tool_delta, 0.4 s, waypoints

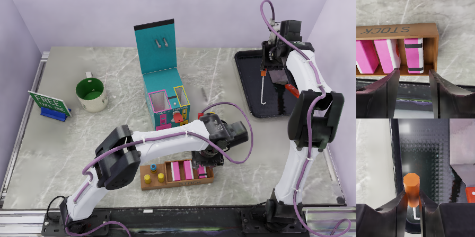R 342 827 706, -8 78 62, 100 4 8, 16. L 105 886 343, -2 97 25, 99 0 11, 40. Camera 975, 2 87 50, 100 -3 0

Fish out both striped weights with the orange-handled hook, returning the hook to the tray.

R502505532494483501484 L500500500500500500499
